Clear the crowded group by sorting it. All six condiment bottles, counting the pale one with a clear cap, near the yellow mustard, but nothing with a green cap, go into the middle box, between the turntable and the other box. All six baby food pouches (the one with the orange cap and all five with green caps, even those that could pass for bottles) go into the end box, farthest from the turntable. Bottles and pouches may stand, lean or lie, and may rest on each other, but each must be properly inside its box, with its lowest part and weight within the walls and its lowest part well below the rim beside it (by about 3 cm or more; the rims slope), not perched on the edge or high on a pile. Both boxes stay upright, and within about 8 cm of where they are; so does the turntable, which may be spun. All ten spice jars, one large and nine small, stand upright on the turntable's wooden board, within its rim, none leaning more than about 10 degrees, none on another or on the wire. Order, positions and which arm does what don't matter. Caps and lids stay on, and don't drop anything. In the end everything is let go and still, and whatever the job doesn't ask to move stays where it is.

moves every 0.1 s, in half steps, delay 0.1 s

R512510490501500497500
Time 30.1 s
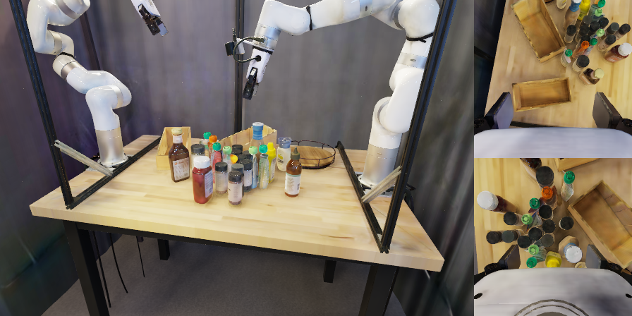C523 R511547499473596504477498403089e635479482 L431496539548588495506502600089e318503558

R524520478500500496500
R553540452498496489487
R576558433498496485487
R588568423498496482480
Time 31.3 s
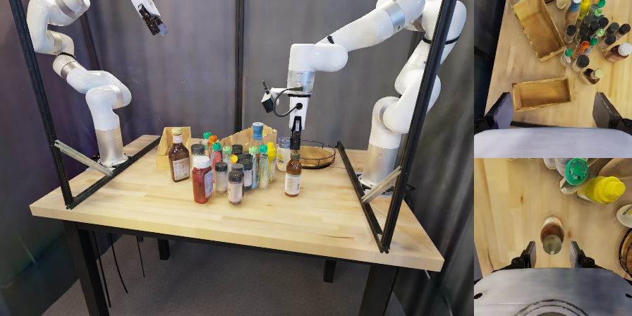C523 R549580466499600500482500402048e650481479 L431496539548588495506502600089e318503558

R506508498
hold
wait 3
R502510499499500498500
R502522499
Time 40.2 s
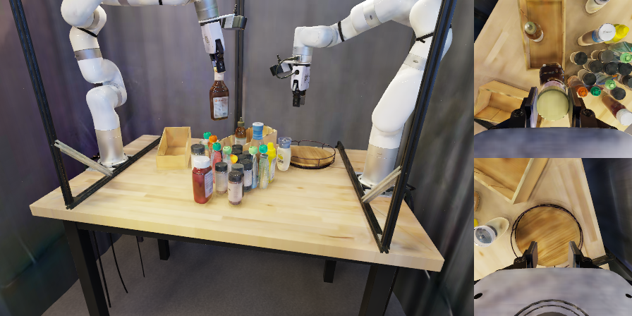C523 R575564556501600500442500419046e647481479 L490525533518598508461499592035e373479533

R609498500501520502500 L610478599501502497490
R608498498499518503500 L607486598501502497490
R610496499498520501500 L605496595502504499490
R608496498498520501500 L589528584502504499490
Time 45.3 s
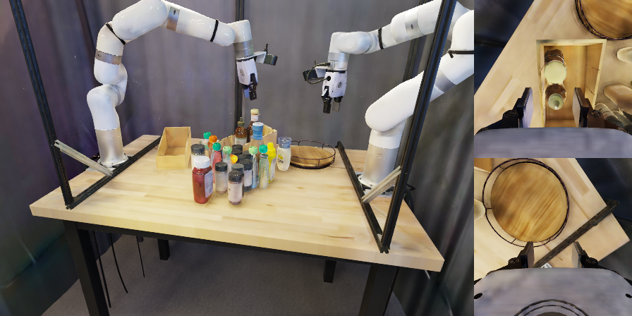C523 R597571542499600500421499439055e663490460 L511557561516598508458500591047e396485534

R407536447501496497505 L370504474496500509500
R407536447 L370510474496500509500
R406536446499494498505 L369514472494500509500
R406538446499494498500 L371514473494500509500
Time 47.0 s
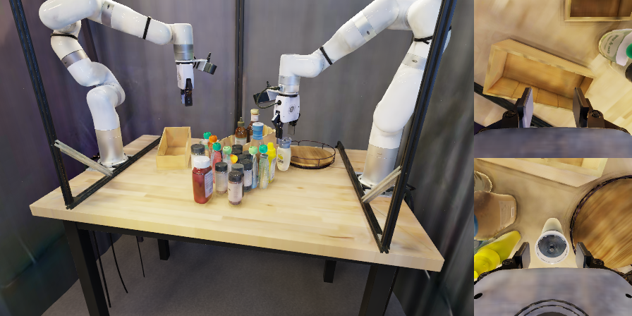C523 R550590518499600500423500437064e639480480 L447563548500600500458500591047e343482536

R502540496
R503530498
R502520499
R499508498499500498460
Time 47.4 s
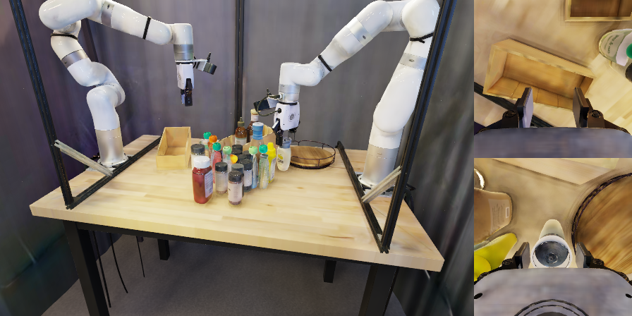C523 R550596518499600500423500436064e636479481 L447563548500600500458500591047e343482536

R499504498499500498460
R497500499500500500460
R500500500500500500460
R500500500500500500460
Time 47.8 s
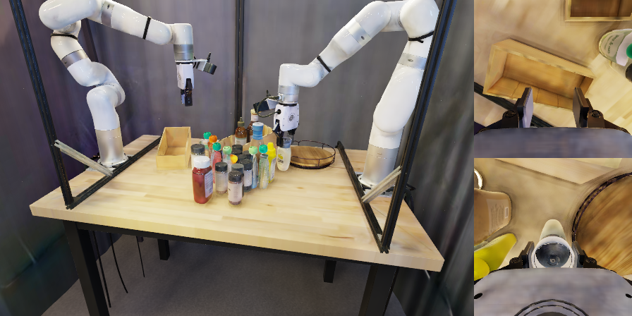C523 R550597518500600500423500436052e635479481 L447563548500600500458500591047e343482536

R500500500500500500460
R492478503 L496500505
R486456504501500502490 L491500513
R464414511503492505490 L480500525
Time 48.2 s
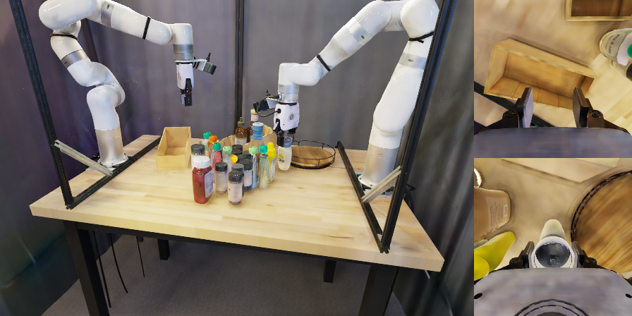C523 R550595518501600499423500436052e635479481 L447563549499600500458500591047e342482536

R454384513502484503490 L472500534
R417384522500472504490 L462500548
R394402527500460504490 L453500556
R376432529501454502490 L448500559
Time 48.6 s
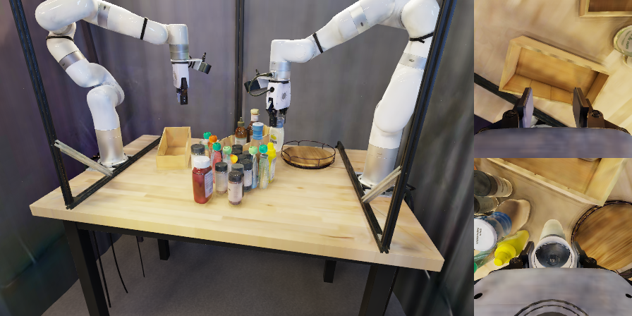C523 R539574521501600500435500424052e633480482 L440563557499600501459499591047e337484536

R367448532501450502490 L449500561
R361462534499448503490 L453500556
R359466535499448503490 L457500551
R372478529501452502490 L465500541
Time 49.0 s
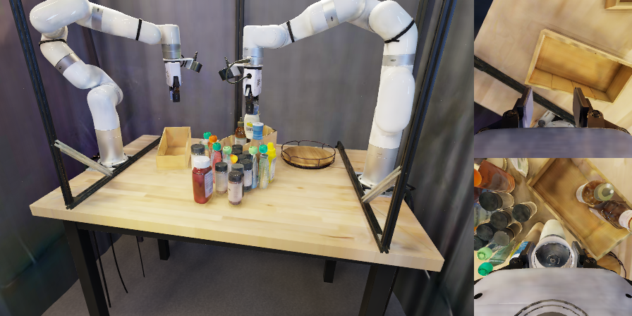C523 R513564527500600500470500405052e613482492 L430563570499600500459499591047e330488534

R381486526501456502490 L471500533
R420502515500472500490 L480500520
R452516509499486503490 L489500512
R482512502500492500490 L496500505
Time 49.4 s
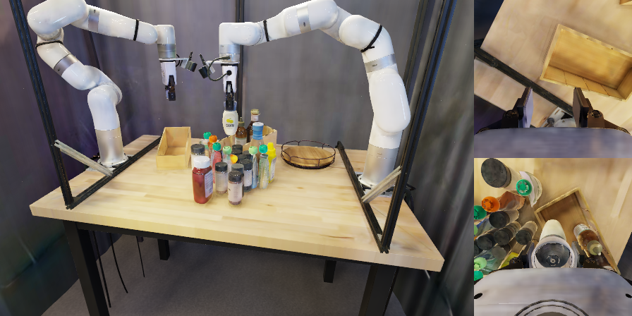C523 R494563532500600500496500400052e596490499 L424563576500600500458500591047e327489533

R494502499
R497496499
hold
hold
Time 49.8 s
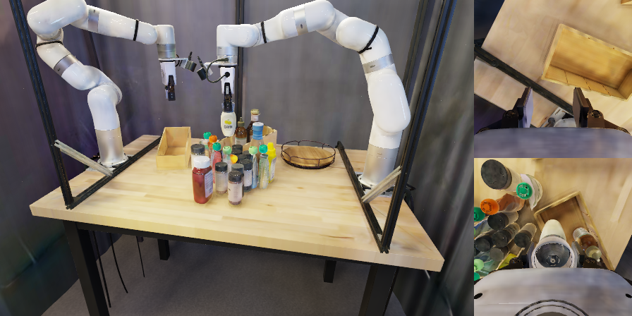C523 R493564532501600500498500400052e594492499 L424563576499600500458500591047e327489533

hold
R499506498501506502490
R501512497500512500490
R505530497499514498490
R504544500500514500490
R508570497499508498490
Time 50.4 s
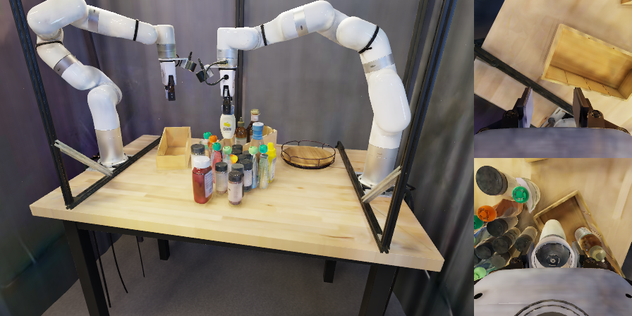C523 R492568532500600500489500401052e594492499 L424563576500600500458500591047e327489533

R508588497
R506594498
R504592500
R502570499
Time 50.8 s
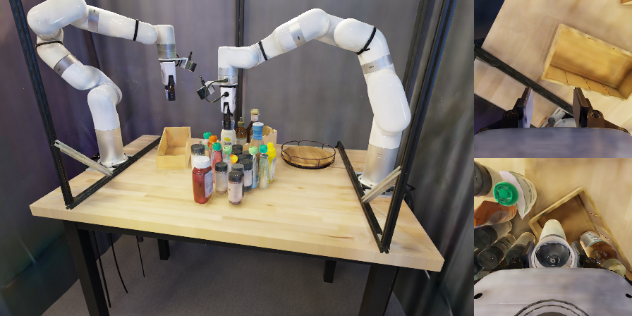C523 R492587532499600500487500401052e592493500 L424563576500600500458500591047e327489533

R502552499
R498532501
R498522501
R498510501500500500514
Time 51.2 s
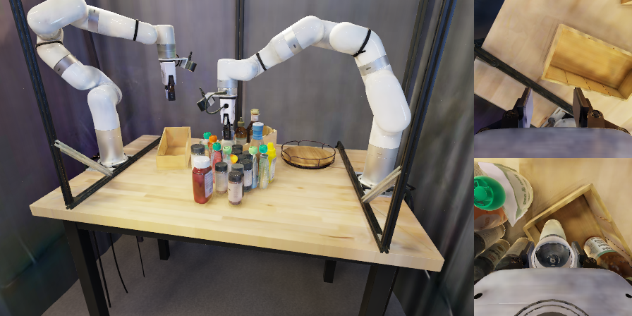C523 R492594532500600500487500401052e589495501 L424563576500600500458500591047e327489533

R498504501501500502514
R500500500501500502512
hold
hold
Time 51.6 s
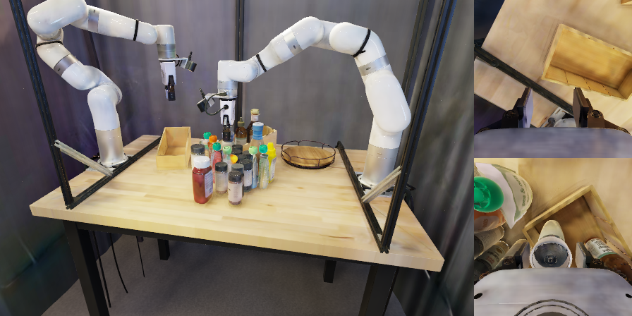C523 R492595532499600500487500401064e589495501 L424563576500600500458500591047e327489533

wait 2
R496480500
R494460502
R489428502
R492412498
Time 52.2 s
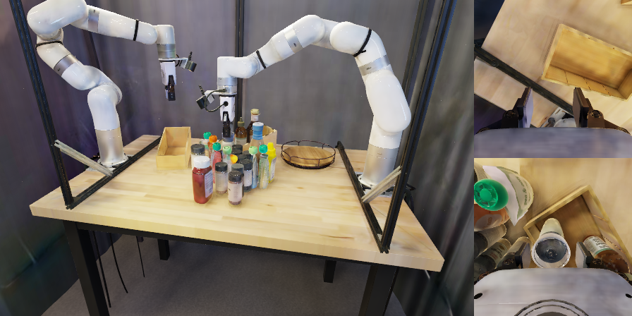C523 R492590532501600500487500401064e590495501 L424563576500600500458500591047e327489533

R468420473501484509500
R451438448500470512500
R430468416499456513500
R410486406497446518500
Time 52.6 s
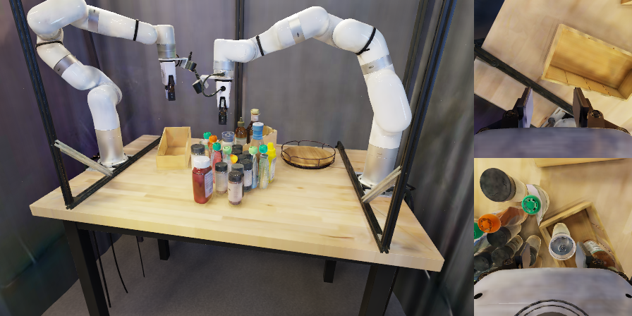C523 R485575525495600500503500400064e590494499 L424563576500600500458500591047e327489533

R408514400495444518505
R413528404494448516505
R435556427495462510505
R454574446494474506500
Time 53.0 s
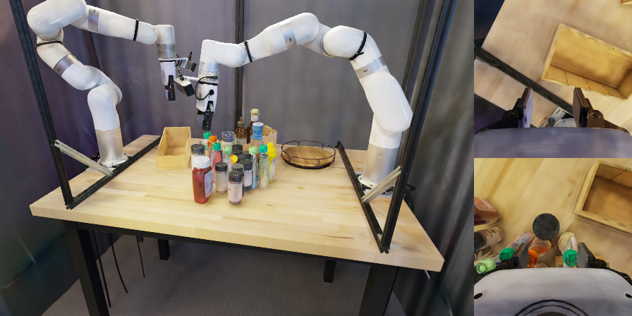C523 R467578506483598493541501409068e583499498 L424563576500600500458500591047e327489533

R477568474497486502500
R489548490
R496522498
R499508498
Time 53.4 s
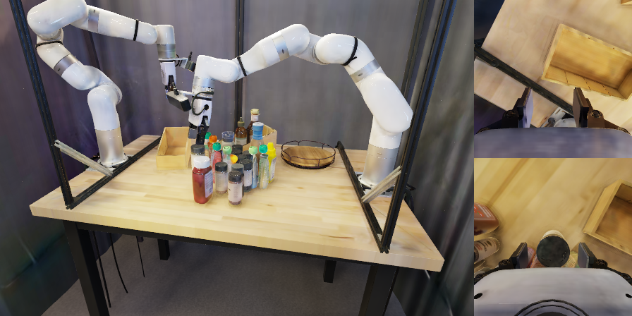C523 R462589501482598490549500413070e578504499 L424563576500600500458500591047e327489533

hold
hold
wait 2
R503514501
R504526500
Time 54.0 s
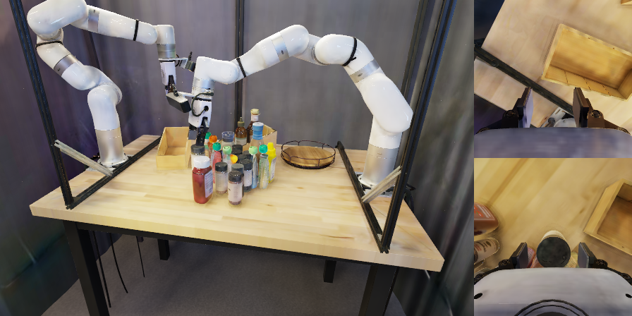C523 R462590501482598490549500413070e578505499 L424563576500600500458500591047e327489533

R507534500
R504534502
R501526502
R499518503
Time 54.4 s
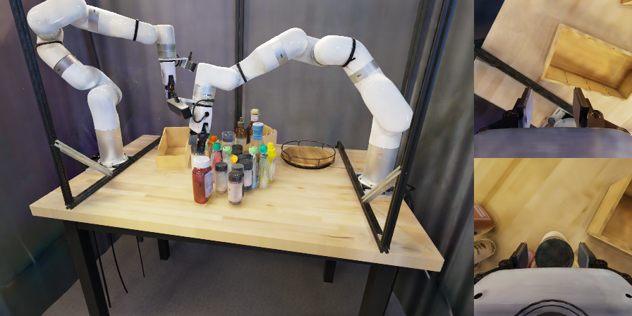C523 R462595501482598490549500413070e577506499 L424563576500600500458500591047e327489533

R498508501502500499460
R500504500502500499460
R500500500500500500460
R501500502500500500460
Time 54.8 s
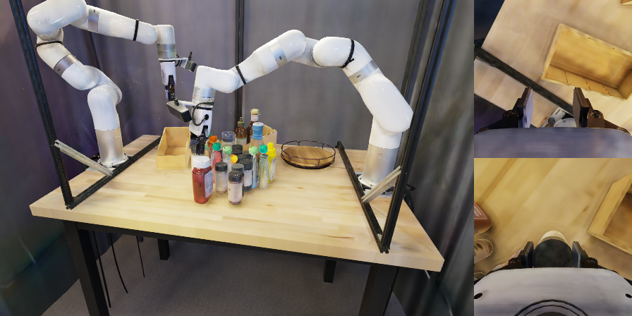C523 R462597501482598490549500413054e576507499 L424563576500600500458500591047e327489533

R500500500500500500460
R500500500500500500460
R497480502
R494460502
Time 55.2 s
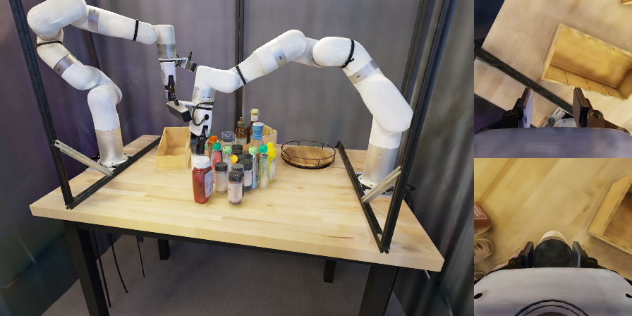C523 R462597501483598490549500413054e576506499 L424563576500600500458500591047e327489533

R489428502
R488406500
R488396500
R490396499
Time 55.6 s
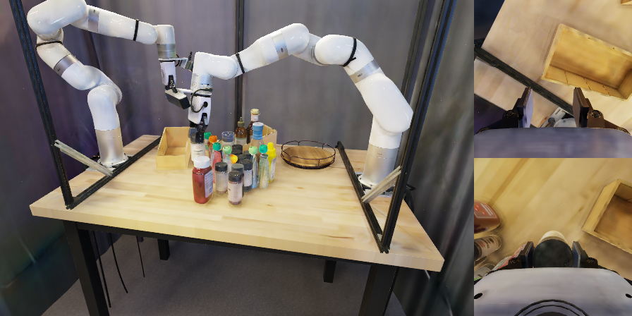C523 R462581501484598490550500413054e578505498 L424563576500600500458500591047e327489533

R492396498
R490396499
R490394499 L504502491499502498500
R488394500 L508504479499504498500
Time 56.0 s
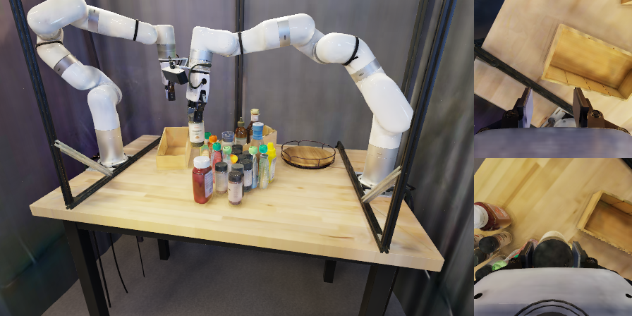C523 R462564501484598490550500413054e578504497 L424563576500600500458500591047e327490533

R508390505 L517510452500508500505
R524384511 L525512432500510500505
R562404522500504504490 L530516417501514502505
R589430529499506506490 L535518409503514501500
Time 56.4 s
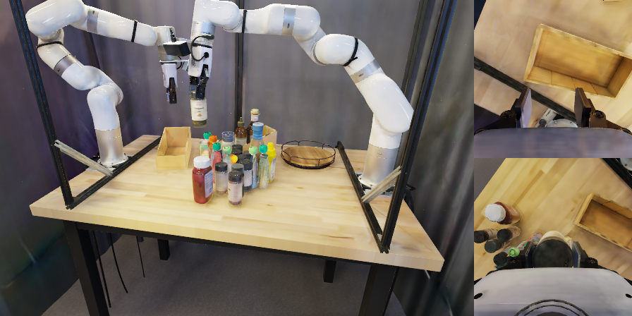C523 R466543502483598490549500413054e580502496 L428564565501600499463501593051e327490535

R624470535 L535520406503516501500
R631490535501504497490 L534520405501516502500
R634508540502506496490 L534520405501516502500
R627512543502506499490 L537520405501516502500
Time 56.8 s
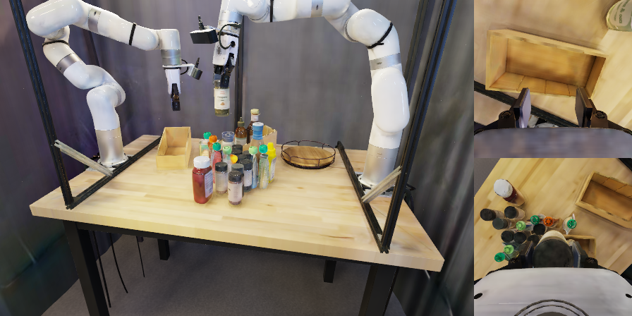C523 R492537511482598490546500411054e607485493 L437568542501600500474500597053e332487538

R628516542500508500490 L535520406501514502505
R627516543500508500490 L537520408501514502505
R629514546502506499490 L538520407501516502505
R626514546500506500490 L538520407501516502500
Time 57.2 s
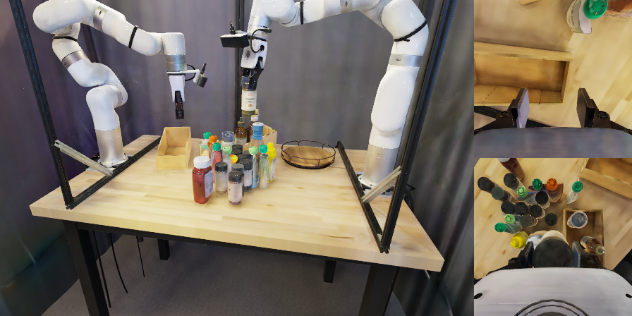C523 R518541520482598491543500410054e627480484 L446572523501600500484501599057e342483539

R626514546500508500490 L537518405501516502500
R626514546500510500490 L539518404500516500500
R627514543500508500490 L539520404500514500500
R627516543501508502490 L539520404501514502500
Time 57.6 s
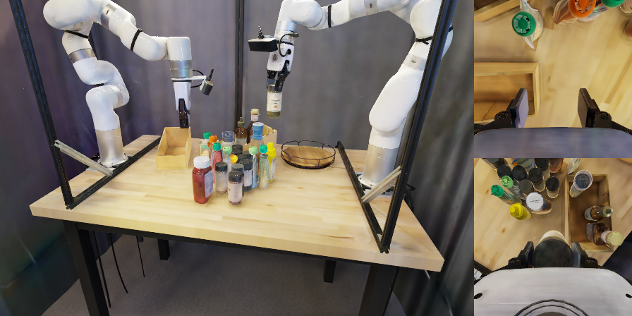C523 R540544528482598492540500408054e642480476 L453575505501600499493501600058e355479536

R626522541499508503490 L539520404501516502506
R626528538498508501490 L541518403500514500506
R619550534497508499490 L541518403500514500506
R607570527498506501490 L541520403500516500500
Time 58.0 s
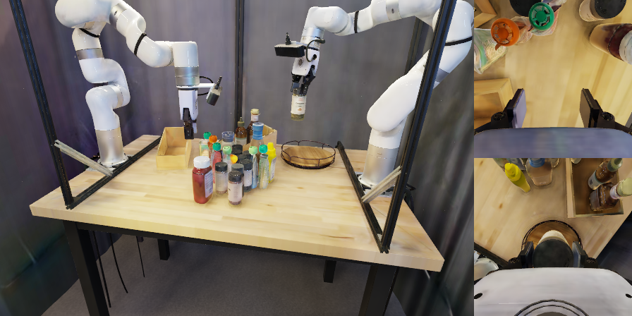C523 R569551538481598493536500407054e654485466 L462579483501600499505501600064e372479529

R577600513 L541520403501514502500
R550618504 L539520404501514502500
R524622497 L535516416500512500500
R508612497 L528514432500510500500
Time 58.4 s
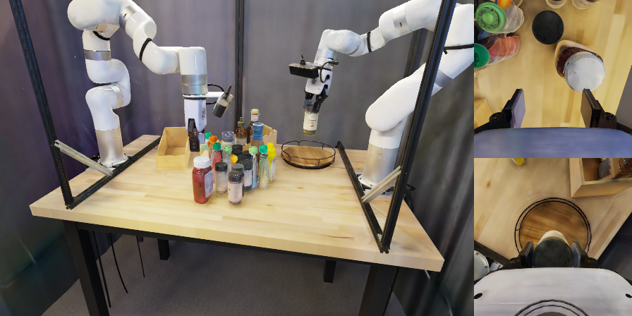C523 R580572541480598494534501406054e658487464 L470583464501600500514500599065e385481521

R502578499 L519510455500508500500
R500550500 L511506472
R496520505 L504502488
R500506500 L502502496
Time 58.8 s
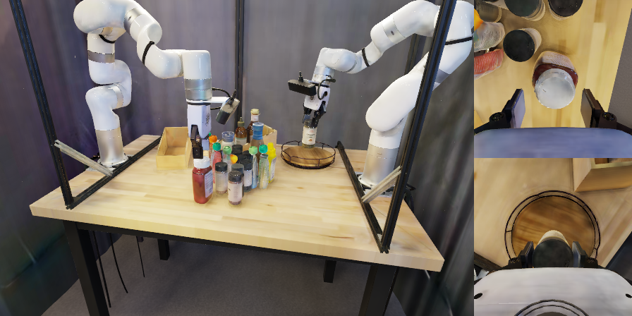C523 R580584542481598493534500406054e655485467 L473584457501600500517500598065e391484518

hold
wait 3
R499510498503502501490 L498514501
R501520497 L496526500
R504526495 L494536502
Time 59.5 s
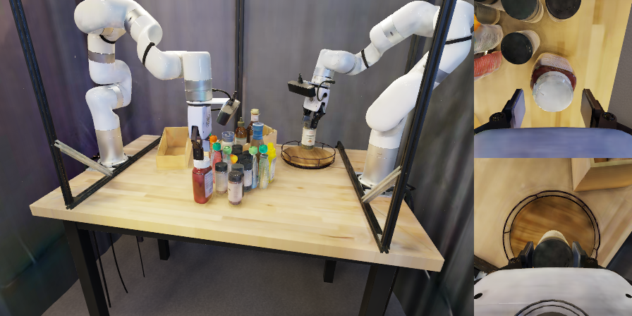C523 R579585542480598494533501406054e654484468 L473585457501600499518500598065e392484517

R502526499 L498534501
R500520500 L498526501
R500514500 L500518500
R500508500500500500514 L500510500501500502460
